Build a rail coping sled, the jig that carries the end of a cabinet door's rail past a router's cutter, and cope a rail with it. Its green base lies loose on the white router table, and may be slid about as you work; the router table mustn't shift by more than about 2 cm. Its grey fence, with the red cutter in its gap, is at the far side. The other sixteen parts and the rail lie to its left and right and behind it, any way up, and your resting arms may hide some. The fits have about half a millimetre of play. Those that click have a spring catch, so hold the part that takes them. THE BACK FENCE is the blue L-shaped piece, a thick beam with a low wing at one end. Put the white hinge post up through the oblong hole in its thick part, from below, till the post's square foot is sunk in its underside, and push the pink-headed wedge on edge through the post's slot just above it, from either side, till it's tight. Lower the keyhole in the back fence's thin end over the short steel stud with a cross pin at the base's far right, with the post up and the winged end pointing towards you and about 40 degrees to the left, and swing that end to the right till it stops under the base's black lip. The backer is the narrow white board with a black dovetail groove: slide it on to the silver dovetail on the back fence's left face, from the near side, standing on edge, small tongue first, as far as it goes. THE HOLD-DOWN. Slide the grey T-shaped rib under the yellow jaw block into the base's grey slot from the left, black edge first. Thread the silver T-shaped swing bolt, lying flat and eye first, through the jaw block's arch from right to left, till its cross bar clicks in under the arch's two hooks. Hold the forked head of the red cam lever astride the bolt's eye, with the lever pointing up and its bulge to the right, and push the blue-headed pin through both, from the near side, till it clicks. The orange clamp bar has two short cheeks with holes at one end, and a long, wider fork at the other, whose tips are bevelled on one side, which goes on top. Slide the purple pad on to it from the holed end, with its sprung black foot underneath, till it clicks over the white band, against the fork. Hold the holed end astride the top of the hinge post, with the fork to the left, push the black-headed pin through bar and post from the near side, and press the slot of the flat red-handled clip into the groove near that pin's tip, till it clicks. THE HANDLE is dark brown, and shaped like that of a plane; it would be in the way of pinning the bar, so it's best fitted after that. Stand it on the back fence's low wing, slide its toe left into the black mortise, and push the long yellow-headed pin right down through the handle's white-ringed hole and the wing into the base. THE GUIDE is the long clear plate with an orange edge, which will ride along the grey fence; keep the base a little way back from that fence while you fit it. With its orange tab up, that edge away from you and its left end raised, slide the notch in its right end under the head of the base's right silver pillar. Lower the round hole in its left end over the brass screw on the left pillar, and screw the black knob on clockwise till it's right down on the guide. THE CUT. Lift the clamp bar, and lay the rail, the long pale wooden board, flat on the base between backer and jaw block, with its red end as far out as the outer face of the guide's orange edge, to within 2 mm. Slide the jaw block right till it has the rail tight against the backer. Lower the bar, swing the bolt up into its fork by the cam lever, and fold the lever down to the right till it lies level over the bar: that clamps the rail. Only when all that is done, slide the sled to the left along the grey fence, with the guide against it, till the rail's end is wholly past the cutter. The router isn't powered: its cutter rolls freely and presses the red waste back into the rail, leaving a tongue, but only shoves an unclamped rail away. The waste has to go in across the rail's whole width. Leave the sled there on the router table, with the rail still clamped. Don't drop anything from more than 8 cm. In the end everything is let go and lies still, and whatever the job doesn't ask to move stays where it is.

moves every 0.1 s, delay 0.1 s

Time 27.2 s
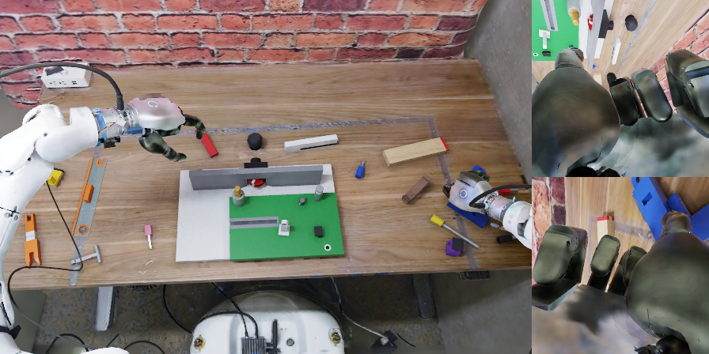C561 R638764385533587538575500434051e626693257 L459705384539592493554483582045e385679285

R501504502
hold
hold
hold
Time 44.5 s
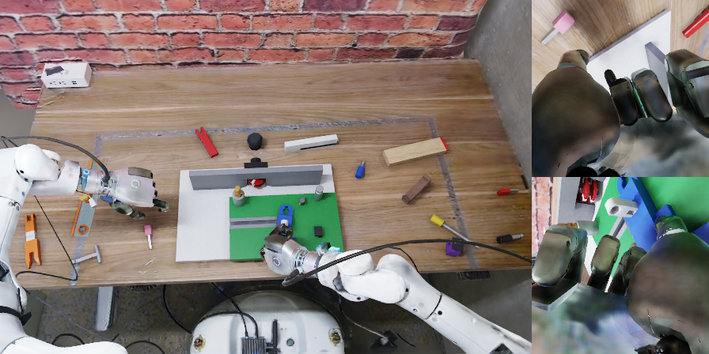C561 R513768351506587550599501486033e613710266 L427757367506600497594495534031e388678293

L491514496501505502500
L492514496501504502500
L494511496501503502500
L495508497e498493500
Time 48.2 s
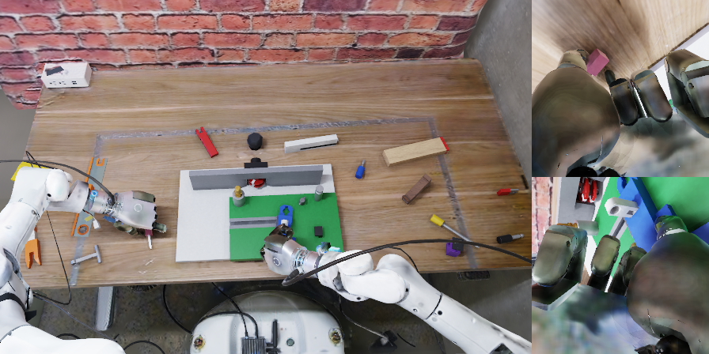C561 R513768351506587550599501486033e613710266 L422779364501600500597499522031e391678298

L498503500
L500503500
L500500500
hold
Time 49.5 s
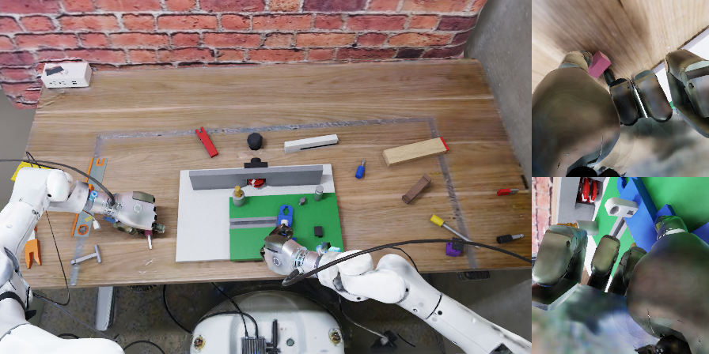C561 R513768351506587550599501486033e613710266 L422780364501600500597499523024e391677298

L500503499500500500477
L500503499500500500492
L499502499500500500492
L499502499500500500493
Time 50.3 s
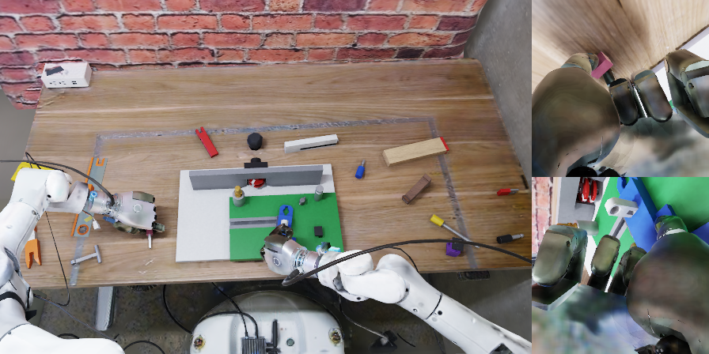C561 R513768351506587550599501486033e613710266 L422780365502600500597498523011e391677298

L499503499
L499502499
L499502499
L499495499
L499488498
L499481499
L500478502
L500478503
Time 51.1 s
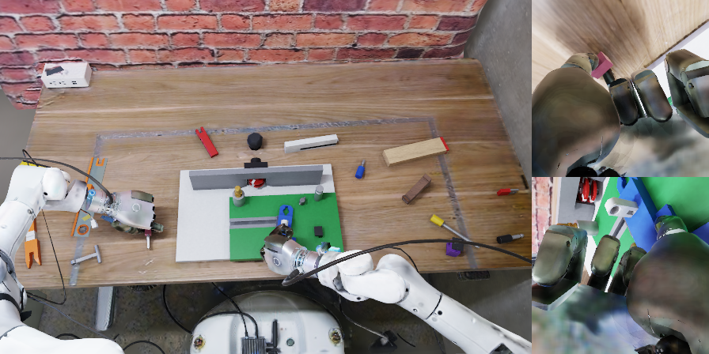C561 R513768351506587550599501486033e613710266 L422776363501600499597499523010e390675297

L500478502
L515470504500501499493
L530463505500503499493
L540459508501504498493
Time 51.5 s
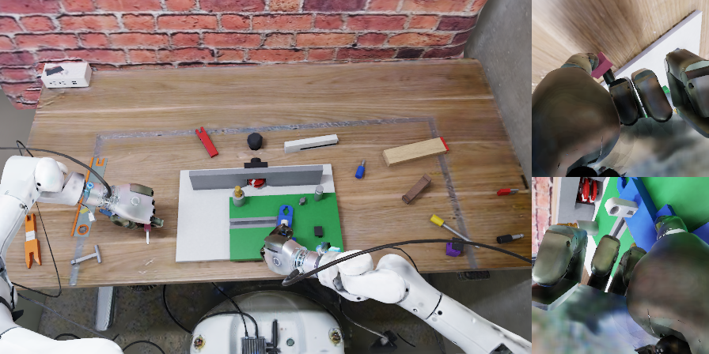C561 R513768351506587550599501486033e613710266 L425767364501600498598499522010e388672296

L541460508501504498493
L538469507501504498493e504487510
L535476506501504498493e505488511
L529482504501503499493
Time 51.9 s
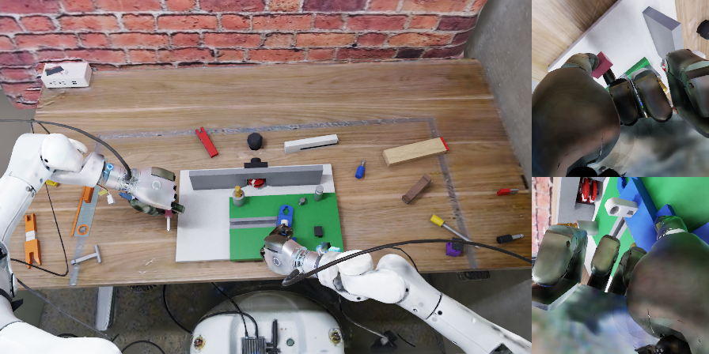C561 R513768351506587550599501486033e613710266 L441753367504600499598496518010e389668299

L532485503501503499493
L534487504500504499493
L535487504500504498493
L535489505501503498493
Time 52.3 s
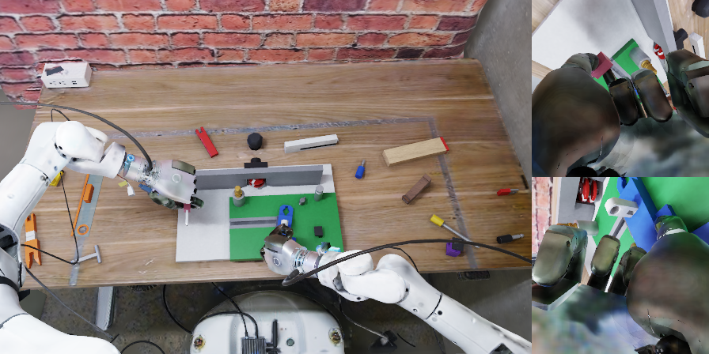C561 R513768351506587550599501486033e613710266 L454748368506600498599494513010e392666304

L535492505500503498493e513493515
L536493504500504498493e514492516
L534496505501504499493
L534499505500503499493
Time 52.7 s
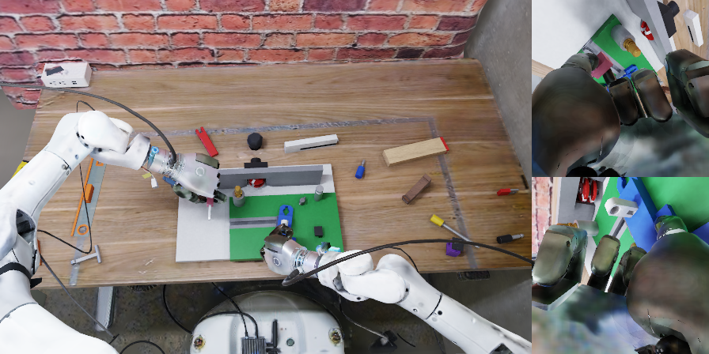C561 R513768351506587550599501486033e613710266 L468745370509600498599491509010e398665310

L535500504500503499493
L535502504500503498493
L536504504500503498493
L535506503500503498493
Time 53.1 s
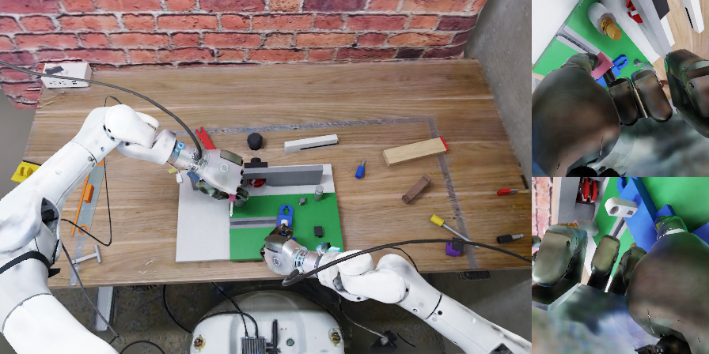C561 R513768351506587550599501486033e613710266 L482746373511599498599490505010e405667316

L535510503500503498493e524500514
L535513503500503498493e527501514
L531513503500503500493
L530516503500503499493
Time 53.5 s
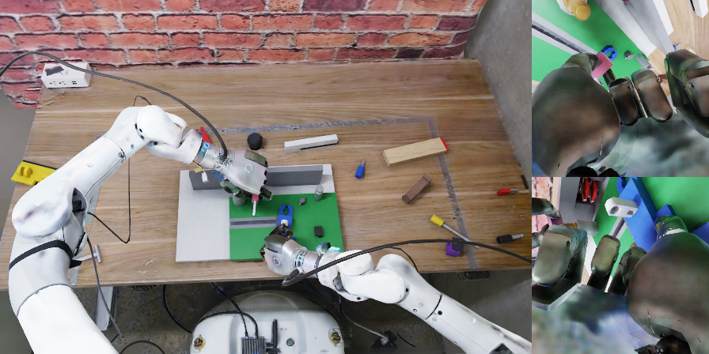C561 R513768351506587550599501486033e613710266 L496750374513599498599487501010e415668322

L530519503500503498493
L527521501
L517513500
L513511500499501499493
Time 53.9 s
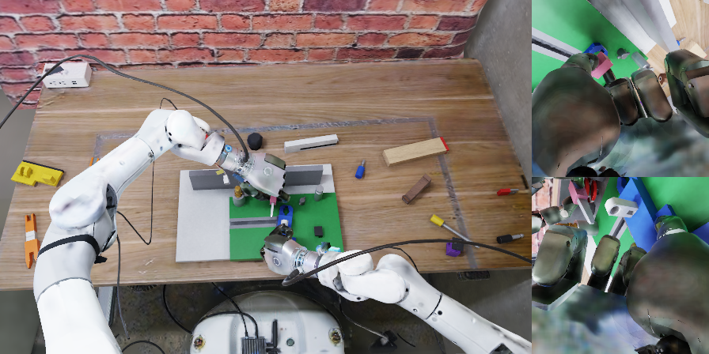C561 R513768351506587550599501486033e613710266 L507757376514599498599486497010e426671325

L512511501
L513511500
L511509500500501500493
L508507501
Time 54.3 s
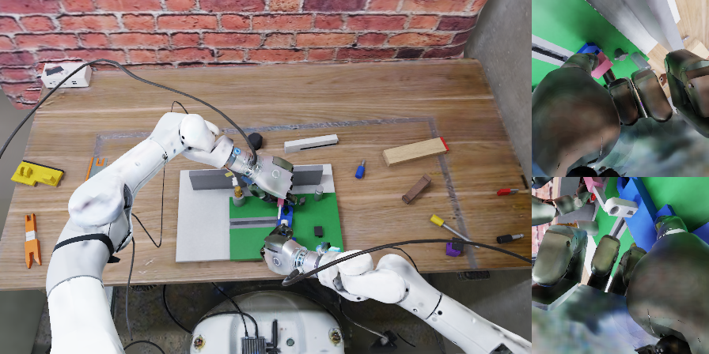C561 R513768351506587550599501486033e613710266 L511761376515599497599485496010e432673327

L507506501
L506505501500501499493
L506505500
L506505500
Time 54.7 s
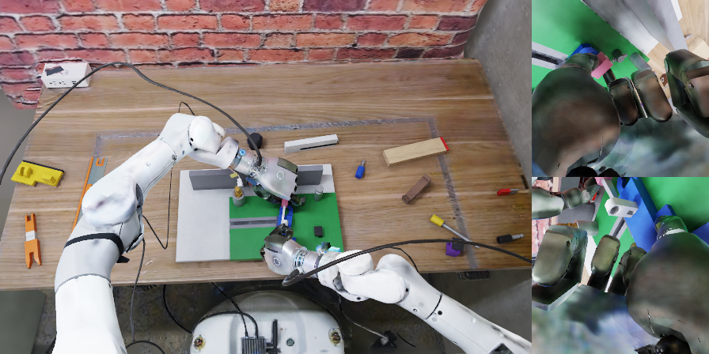C561 R513768351506587550599501486033e613710266 L514763377515599497599484495010e437674327

L505505500
L503503500
hold
hold
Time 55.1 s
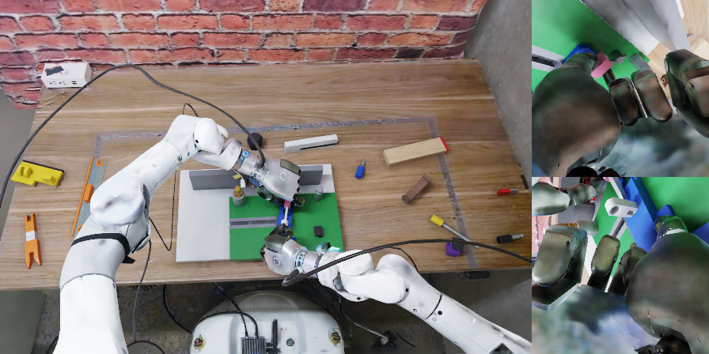C561 R513768351506587550599501486033e613710266 L516765377516599497599484495010e439675327

hold
L500500499500500499493
L499501499500499498493
L499501499
hold
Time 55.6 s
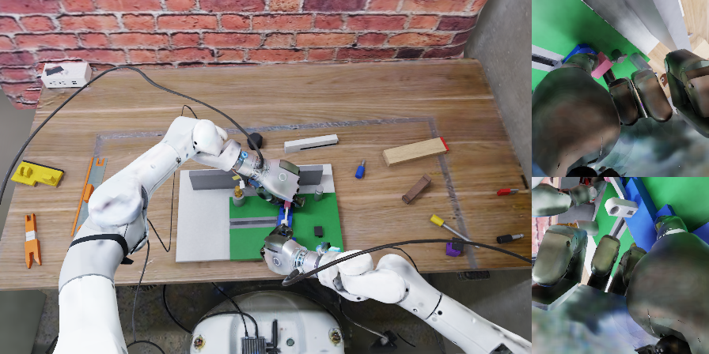C561 R513768351506587550599501486033e613710266 L515765377517599497598483495010e438676327

hold
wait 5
L499500497
L498500494
L498501492
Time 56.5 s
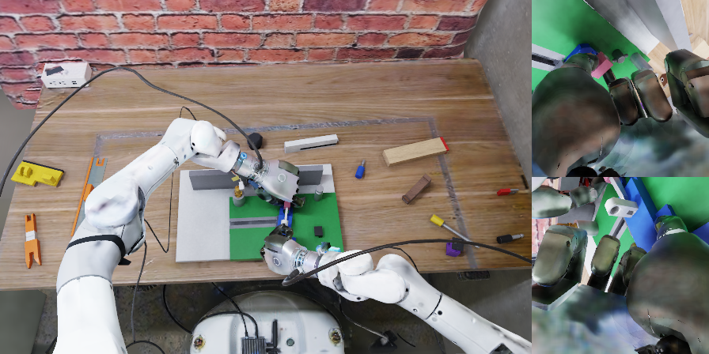C561 R513768351506587550599501486033e613710266 L515765376517598497598483496010e436676327

L499501492
L499500492
L499500493
L499500493
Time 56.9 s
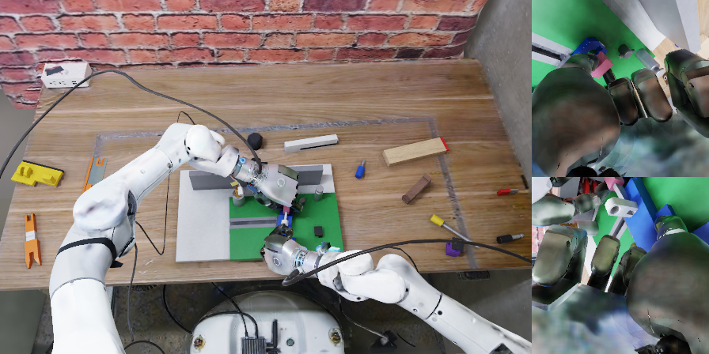C561 R513768351506587550599501486033e613710266 L515765373517598497598483496010e432677325

L499500493
L499500492
L499500492
L499500492
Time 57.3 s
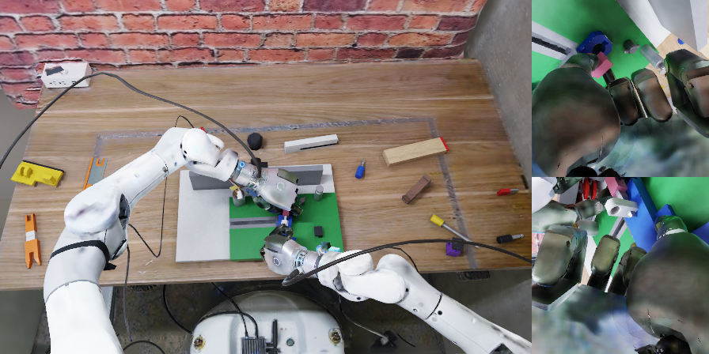C561 R513768351506587550599501486033e613710266 L514765370517598497598483496010e428678324

L499500492
L500500495
L500499498
hold
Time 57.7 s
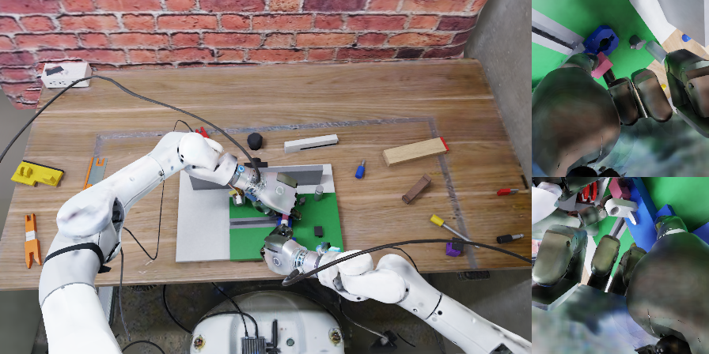C561 R513768351506587550599501486033e613710266 L514766368517599497598483496010e425678323

hold
hold
L500499498
hold
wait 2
